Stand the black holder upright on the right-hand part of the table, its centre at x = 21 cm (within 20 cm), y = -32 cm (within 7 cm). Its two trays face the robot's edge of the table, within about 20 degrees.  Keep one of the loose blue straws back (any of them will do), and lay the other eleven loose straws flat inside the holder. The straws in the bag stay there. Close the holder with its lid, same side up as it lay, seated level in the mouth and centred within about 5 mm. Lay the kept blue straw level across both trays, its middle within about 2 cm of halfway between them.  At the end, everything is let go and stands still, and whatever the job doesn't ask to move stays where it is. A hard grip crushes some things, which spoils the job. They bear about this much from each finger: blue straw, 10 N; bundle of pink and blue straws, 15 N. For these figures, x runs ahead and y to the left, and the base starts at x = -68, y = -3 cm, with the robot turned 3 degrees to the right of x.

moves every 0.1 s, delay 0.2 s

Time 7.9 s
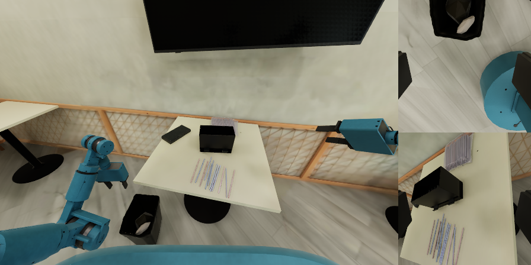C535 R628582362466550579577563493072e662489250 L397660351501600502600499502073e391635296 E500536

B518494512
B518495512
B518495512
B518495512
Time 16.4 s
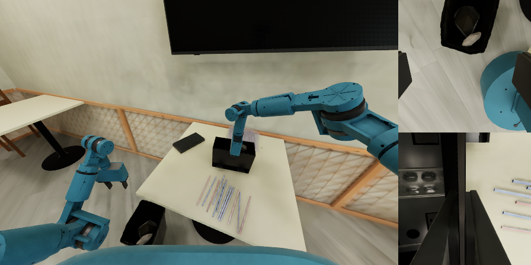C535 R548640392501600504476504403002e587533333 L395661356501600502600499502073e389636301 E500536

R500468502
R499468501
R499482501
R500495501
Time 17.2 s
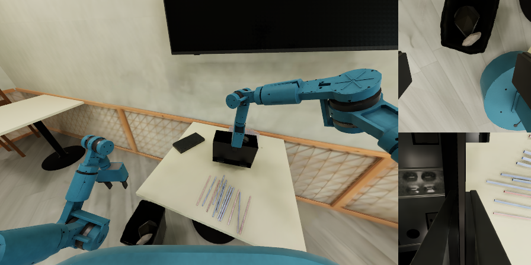C535 R548626391501600504476504403002e588526330 L395661356501600502600499502073e389636301 E500536

R525504501500504499500e519497501
R547507498501507498500e536494500
R562511493501509498500e551491497
R568512486500509499500e558491493
R564512479499509501500e558491489
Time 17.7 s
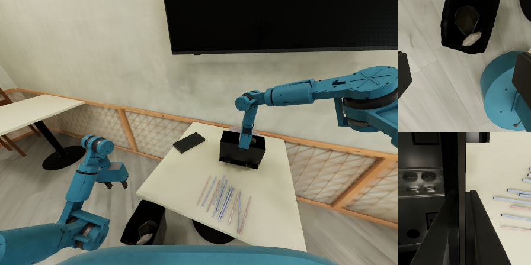C535 R561628391503600505469506405002e599524330 L395661356501600502600499502073e389636301 E500536

R555511477499509502500e553493487
R542509478499507502500e543495487
R524505485500504501500e526497491
R509501495e510498496
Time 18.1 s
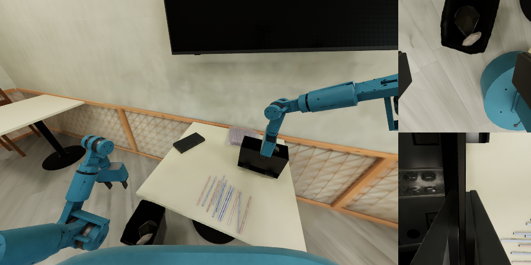C535 R585633383503600504458505410002e620521326 L395661356501600502600499502073e389636301 E500536

R502499499
hold
hold
hold
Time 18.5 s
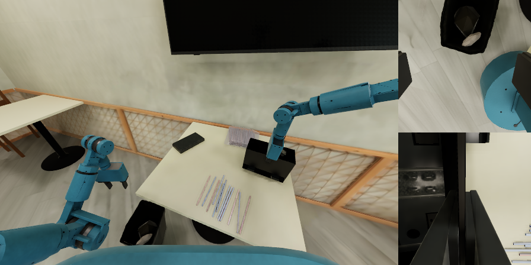C535 R591635379502600503454504411002e627520324 L395661356501600502600499502073e389636301 E500536

R500506500
R500512500
R500514500
R500510500
R500503500499500500516
R500500500500500500516
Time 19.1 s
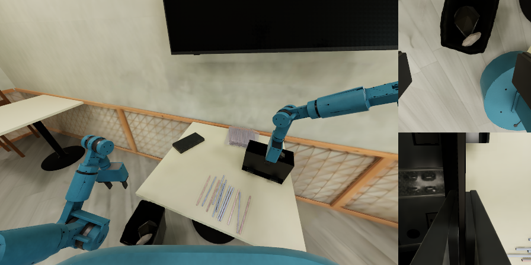C535 R591639379502600504454504411002e626523325 L395661356501600502600499502073e389636301 E500536

R500500500500500500507
hold
hold
hold
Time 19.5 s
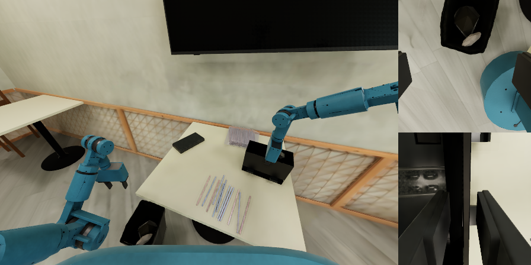C535 R591639380502600504454504411018e626523325 L395661356501600502600499502073e389636301 E500536

R500481500
R500462500
R490460491501508500500
R481464481501516500500
R489479488500509500500
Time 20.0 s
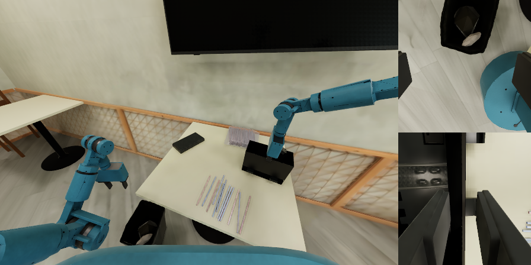C535 R590629379502600503452504413018e626518323 L395661356501600502600499502073e389636301 E500536

R498494498
hold
hold
R499504499500497499500e499501501
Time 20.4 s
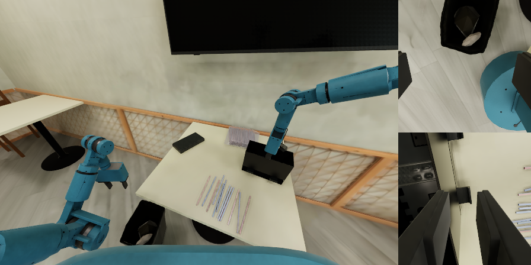C535 R586622375503600503442504418018e624511320 L395661356501600502600499502073e389636301 E500536

R496515494500487497500e496507506
R492529488498475495500e492514511
R486540482497464493500e487521516
R478547476496455493500e485526518
R470551468495449495500e483530519
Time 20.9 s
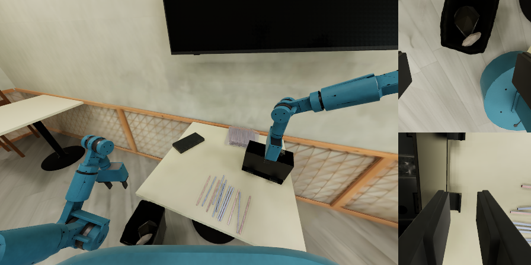C535 R584631372508600504468506405018e622516323 L395661356501600502600499502073e389636301 E500536

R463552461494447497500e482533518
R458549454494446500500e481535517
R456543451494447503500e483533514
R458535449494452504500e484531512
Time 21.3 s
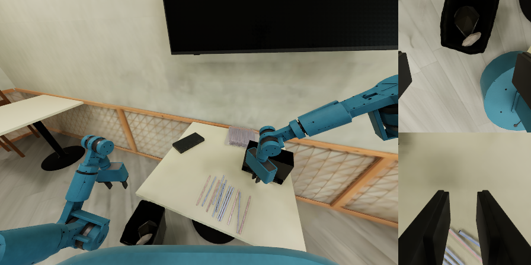C535 R572650360512599505536500407018e615527330 L395661356501600502600499502073e389636301 E500536

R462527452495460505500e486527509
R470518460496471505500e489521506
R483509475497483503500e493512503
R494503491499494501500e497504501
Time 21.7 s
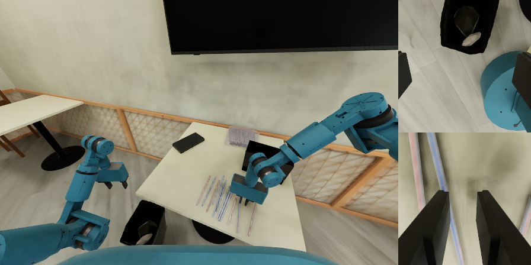C535 R552666337502600503592499461018e609540335 L395661356501600502600499502073e389636301 E500536

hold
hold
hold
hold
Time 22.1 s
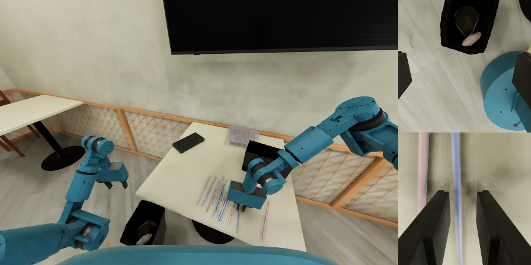C535 R549668333500600501596501471018e607543336 L395661356501600502600499502073e389636301 E500536

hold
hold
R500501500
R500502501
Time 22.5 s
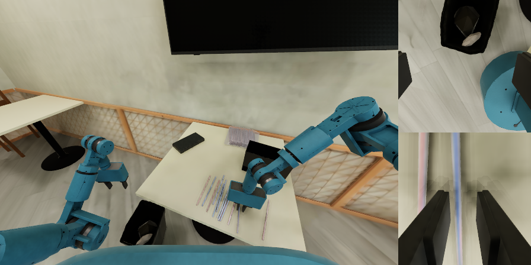C535 R549668333500600501596501471018e607543336 L395661356501600502600499502073e389636301 E500536

hold
R499500500
R499501500
R499502500
R499502500
hold
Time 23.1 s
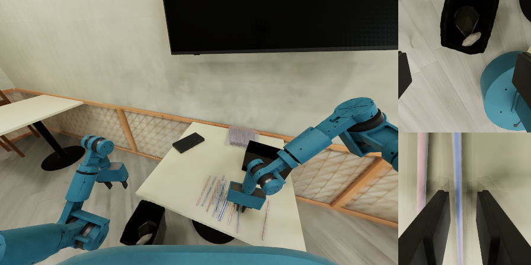C535 R549669333500600501596501471018e607544336 L395661356501600502600499502073e389636301 E500536

R500501500
R500502501
R500502501
R499502500e495498500
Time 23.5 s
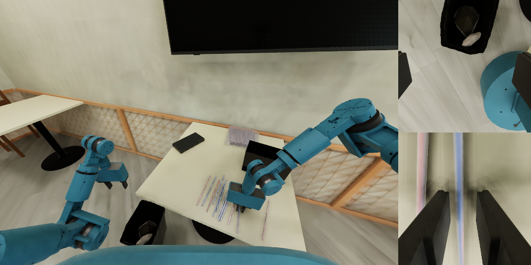C535 R549670333500600501596501471018e606544336 L395661356501600502600499502073e389636301 E500536

R499502500e495497500
hold
R500501500
R500502500
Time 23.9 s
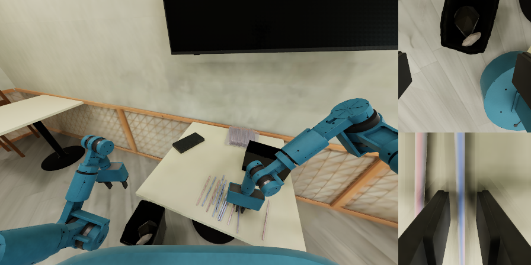C535 R549671333500600500596501471018e605545336 L395661356501600502600499502073e389636301 E500536

R500502500
R500500500
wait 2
R501499500
R501498500
hold
R500499500
R500498500
R500499500500500500490
R500500500500500500490
hold
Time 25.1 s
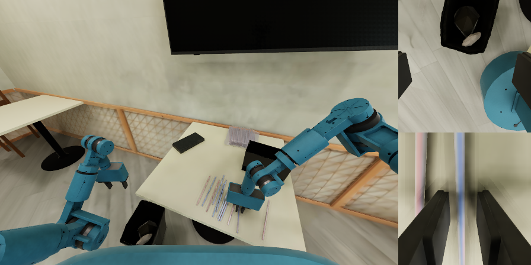C535 R549671333500600501596501471018e605544336 L395661356501600502600499502073e389636301 E500536

hold
hold
hold
R500485500
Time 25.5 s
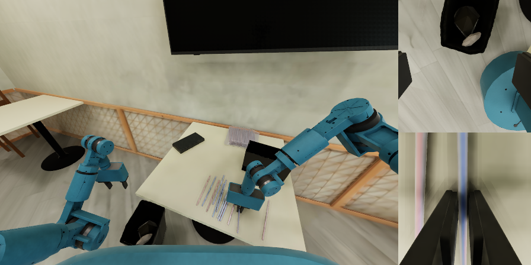C535 R549671333500600501596501471007e605544336 L395661356501600502600499502073e389636301 E500536

R500471500
R499464501500492500500
R500460501500484500500
R500458501501483501500
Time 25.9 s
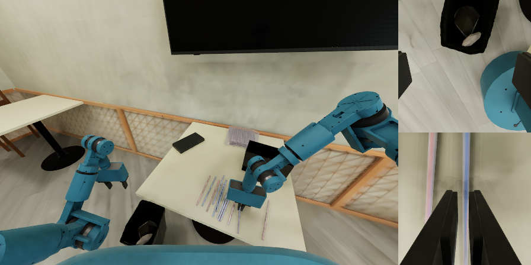C535 R548663332500600500597500474007e606538334 L395661356501600502600499502073e389636301 E500536

R499458502501483501500
R499477502500491500500
R499494501
Re497496499
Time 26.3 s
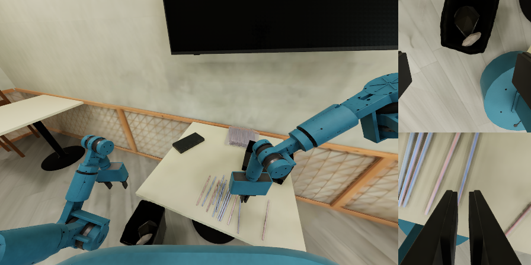C535 R549646332499600501600501499007e610527331 L395661356501600502600499502073e389636301 E500536

hold
hold
hold
hold
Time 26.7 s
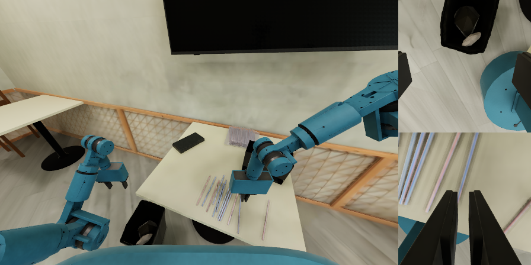C535 R549645332500600500600500498007e610526330 L395661356501600502600499502073e389636301 E500536

R500506500500502500506
R500512500500504500506
R501514500500505500500
R501514500500505500500
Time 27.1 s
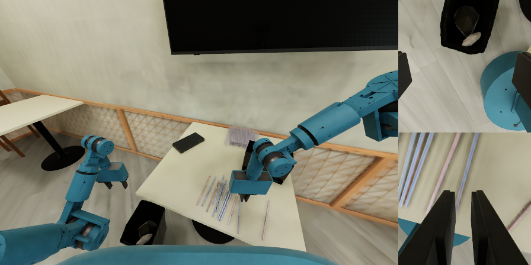C535 R549646333499600501600501497010e610526330 L395661356501600502600499502073e389636301 E500536

R500514499500504500500
R500514499500504500500
R501513500500505500500
R501510500500504500500e492502501
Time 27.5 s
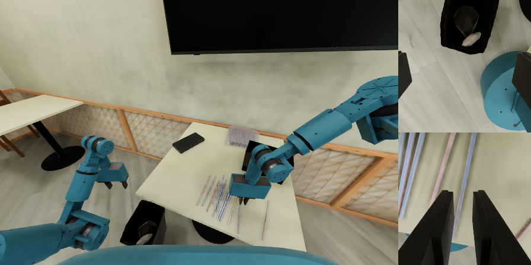C535 R549652333499600501600501490012e609530332 L395661356501600502600499502073e389636301 E500536

R500509499500503500508e492501501
R500509500500503499508
R500509500500503500500
R500508500500503500500
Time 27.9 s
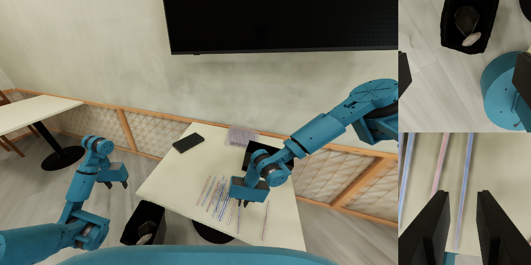C535 R549658333499600501599501483019e606532333 L395661356501600502600499502073e389636301 E500536

R501507500499503500500
R500507500
R500506500500502500500
R500505499e494500500
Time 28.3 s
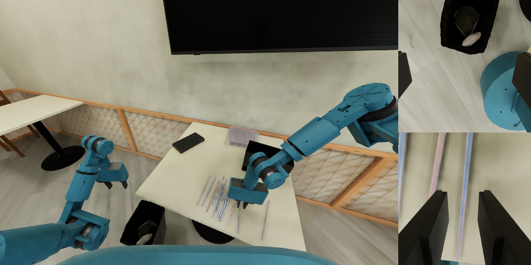C535 R549661333499600500598501479020e605534333 L395661356501600502600499502073e389636301 E500536

R500505500500502500500
R501504500
R500504500
R500503500500501500500
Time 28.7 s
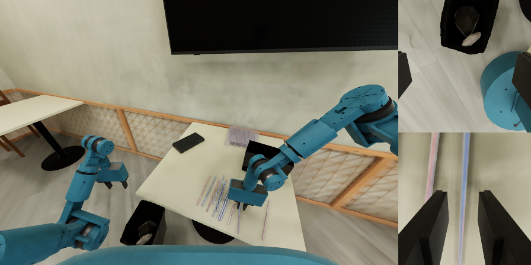C535 R549664333499600500597501476020e604535334 L395661356501600502600499502073e389636301 E500536

R500503500
R500503500500501500500
R500503499
R500502499500501500500
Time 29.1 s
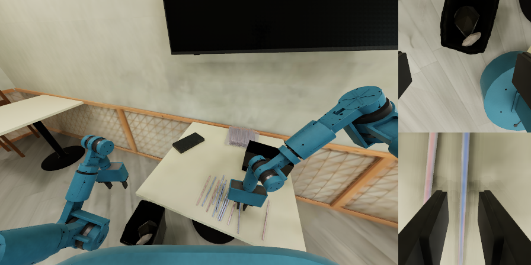C535 R549665333499600500597501475020e604536334 L395661356501600502600499502073e389636301 E500536

R500502500
R500502500500501500500
R500502500
R500502500500501500500
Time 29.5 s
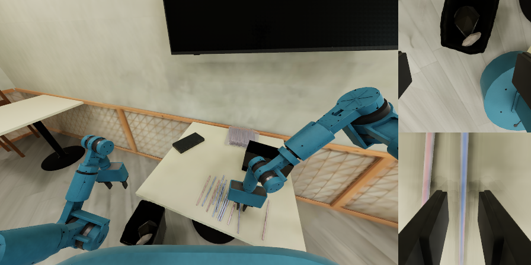C535 R549666333499600501597501474020e603537334 L395661356501600502600499502073e389636301 E500536

R500503500
R500503500500501500500e495498500
R500502500e495498500
R500501500500501500500
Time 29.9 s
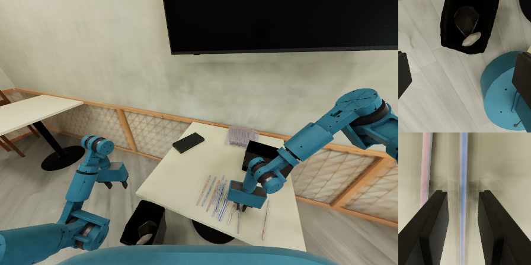C535 R549667333499600501596501473020e603538334 L395661356501600502600499502073e389636301 E500536

R500501500
hold
hold
hold
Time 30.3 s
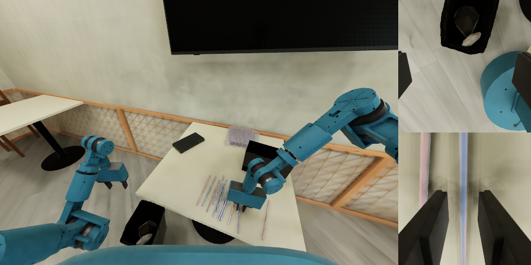C535 R549668333499600500596501471020e602537334 L395661356501600502600499502073e389636301 E500536

hold
R500501499
R500502499
R501502500500501499500
R501502500
R500502499
hold
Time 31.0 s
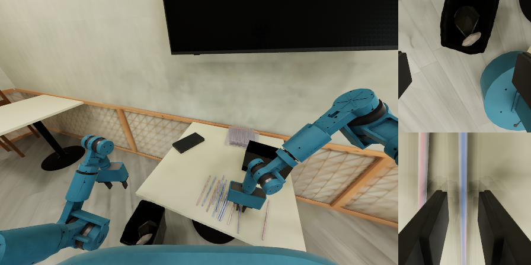C535 R549668333500600501596501471020e602538334 L395661356501600502600499502073e389636301 E500536

R500501500
R500502500
R500502500
R500502500
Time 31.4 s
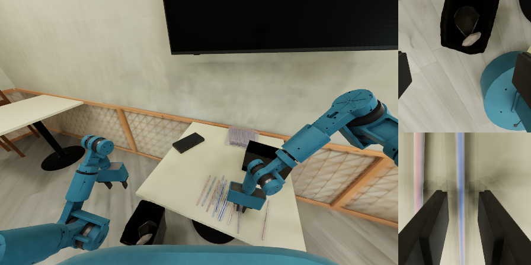C535 R549669332500600500596500471020e601538335 L395661356501600502600499502073e389636301 E500536

hold
R500501499
R500501500
hold
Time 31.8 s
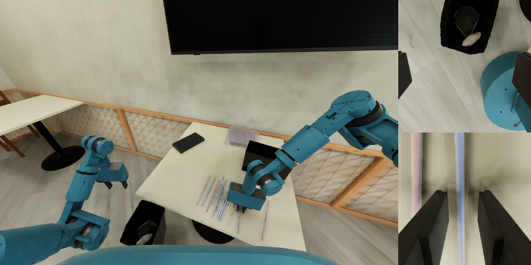C535 R549670333500600501596500471020e601539335 L395661356501600502600499502073e389636301 E500536

R500501500
hold
R500501499
hold
R500501500
hold
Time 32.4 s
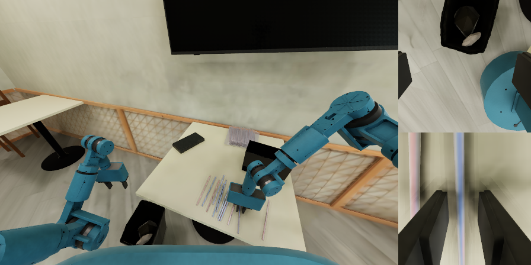C535 R550671333500600501596500470020e601539335 L395661356501600502600499502073e389636301 E500536

R500501500e496497499
Re496497499
hold
hold
R500499500
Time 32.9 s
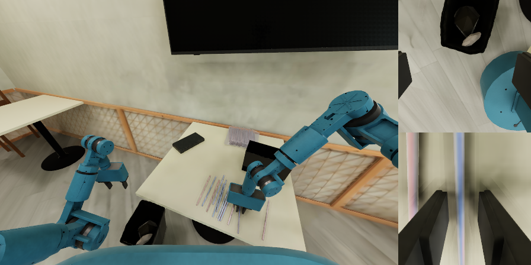C535 R549671332500600500596500471020e600539335 L395661356501600502600499502073e389636301 E500536

R500498499
hold
R500499500
R500499501
R500499500500500500488
R500499500500500500488
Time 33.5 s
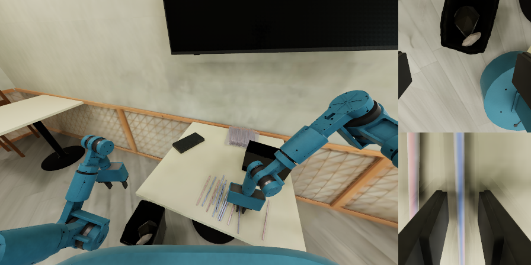C535 R549671332500600500595500470020e600539335 L395661356501600502600499502073e389636301 E500536

hold
hold
hold
hold
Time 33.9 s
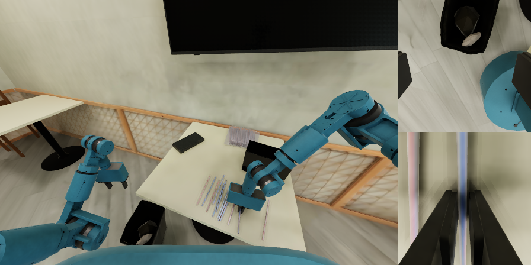C535 R549671332500600500595500470007e600539335 L395661356501600502600499502073e389636301 E500536

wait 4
R500500500500500500513
R500500500500500500513
R500500500500500500505
hold
